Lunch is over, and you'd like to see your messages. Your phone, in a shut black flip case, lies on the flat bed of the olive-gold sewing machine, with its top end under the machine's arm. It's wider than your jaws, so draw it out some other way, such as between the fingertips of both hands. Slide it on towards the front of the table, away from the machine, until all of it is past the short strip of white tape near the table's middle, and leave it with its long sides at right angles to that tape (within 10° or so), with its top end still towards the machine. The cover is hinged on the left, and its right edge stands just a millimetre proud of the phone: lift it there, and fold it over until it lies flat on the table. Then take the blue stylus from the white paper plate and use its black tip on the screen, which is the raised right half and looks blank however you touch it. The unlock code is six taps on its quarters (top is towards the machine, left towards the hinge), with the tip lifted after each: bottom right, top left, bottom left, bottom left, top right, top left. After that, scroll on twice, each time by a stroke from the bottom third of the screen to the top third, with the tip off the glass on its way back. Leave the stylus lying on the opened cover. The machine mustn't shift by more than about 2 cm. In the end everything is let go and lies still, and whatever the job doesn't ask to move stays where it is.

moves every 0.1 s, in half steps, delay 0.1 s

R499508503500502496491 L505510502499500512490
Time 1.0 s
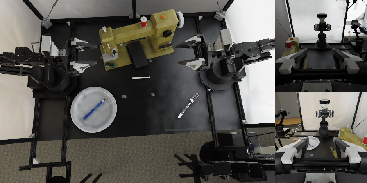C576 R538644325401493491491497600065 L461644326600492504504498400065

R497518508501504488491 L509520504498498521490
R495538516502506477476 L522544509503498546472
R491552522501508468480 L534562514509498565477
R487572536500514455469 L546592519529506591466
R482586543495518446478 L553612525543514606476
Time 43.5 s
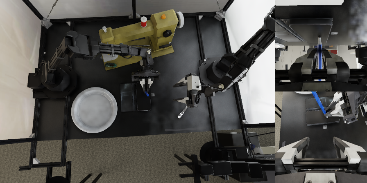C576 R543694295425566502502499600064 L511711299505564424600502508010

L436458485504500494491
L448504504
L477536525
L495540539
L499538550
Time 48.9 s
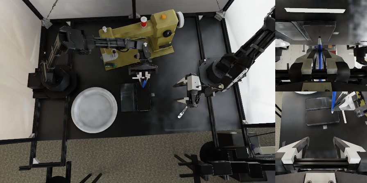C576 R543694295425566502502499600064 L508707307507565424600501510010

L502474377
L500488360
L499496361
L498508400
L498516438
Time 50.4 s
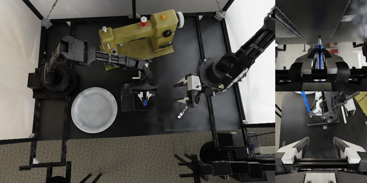C576 R543694295425566502502499600064 L509712283506563423600498506011

L491522606505494506491
L491518601505496504491
L492518594505496504490
L492516585504496503491
L494514566
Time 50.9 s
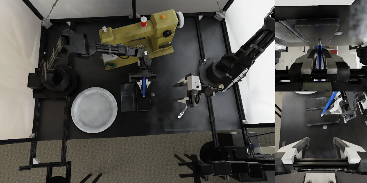C576 R543694295425566502502499600064 L508713300507564424600499508011

L495510547
L495474530
L495442521
L486436512510500502491
L479438502518500500491
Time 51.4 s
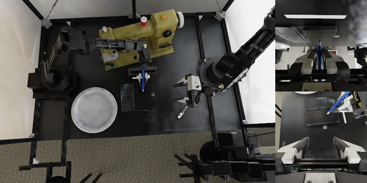C576 R543694295425566502502499600064 L507710307506565425600501509010

L461460493536500500491
L444480486548502502491
L434498477564504503491
L431508479573504503491
L432522485581504504491
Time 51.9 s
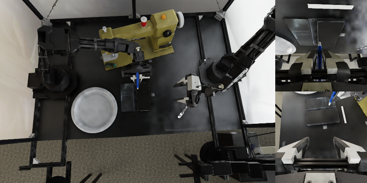C576 R543694295425566502502499600064 L498705307506587450599500511011

L436530490584506502491
L446540496584506502491
L454546499581508504491
L467548506571508502491
L478550509563506504491
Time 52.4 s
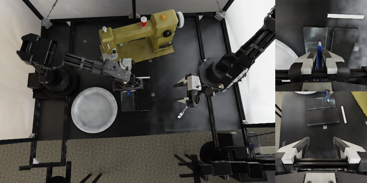C576 R543694295425566502502499600064 L487712303503600508599497510011

L483552511543506505491
L488546511530506505491
L488546513517502507491
L488546520511500508491
L488542524508500507491
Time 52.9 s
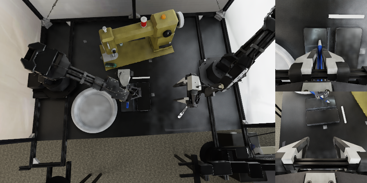C576 R543694295425566502502499600064 L486718301504595530600494506011

L489534531507498505491
L487526531505498506491
L486524530506498508491
L490520532505498506491
L487518531505498506491
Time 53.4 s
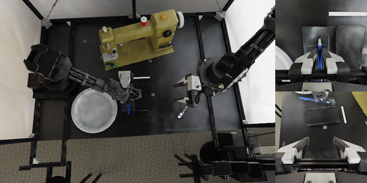C576 R543694295425566502502499600064 L486720301505595530600493505011

L487518531505498506491
L487520531506498508491
L488520533508498507491
L487520531506498508491
L490514528505496506490
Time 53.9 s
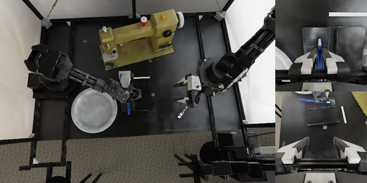C576 R543694295425566502502499600064 L486722302504595532600494505011

L493506517
L494504505
L496504505
L496504505
L496504505
L496506505
L496504505
L496504505
L496504505
L496504505
L495504503
L496504505
L496504505501500502523
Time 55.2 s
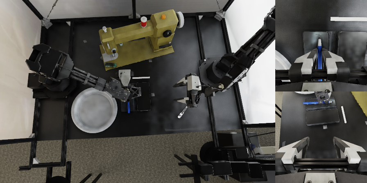C576 R543694295425566502502499600064 L485722304502594533600496506010

L497504504501500502523
L496504502501500502517
L498500492
L500498491
L499500489
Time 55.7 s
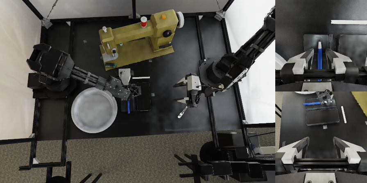C576 R543694295425566502502499600064 L485723306501594533600496507032

L497500490
L498488492
L497474490
L495442491
L499408489
L499382485497502490513
L496372484497502490513
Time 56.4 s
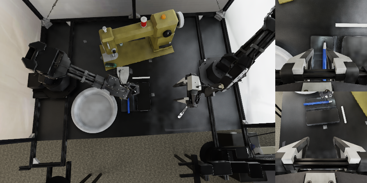C576 R543694295425566502502499600064 L481716307496594535600501508035

L489382483497504490520
L484394481497504490514
L489418479497504490514
L494438479495504491508
L503460480496506493500
